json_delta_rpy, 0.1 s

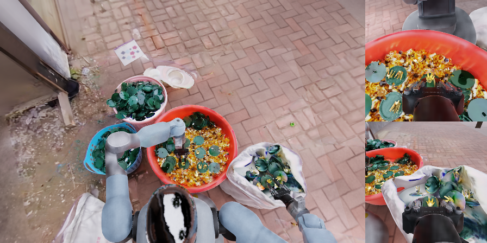R 172 -517 582, 72 19 -67, 25 -97 0, 39. L 330 -38 439, -51 -9 -86, 1 99 -11, 22. Camera 43 -36 1774, 40 -1 -92, -5 -100 -1

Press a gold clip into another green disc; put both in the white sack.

{"right": {"position": {"x": 10.0, "y": 13.0, "z": 14.2}, "rotation": {"roll": -1.1, "pitch": 0.0, "yaw": 5.5}, "grip": 0.39}, "left": {"position": {"x": 0.9, "y": -0.6, "z": -6.9}, "grip": 0.00}}
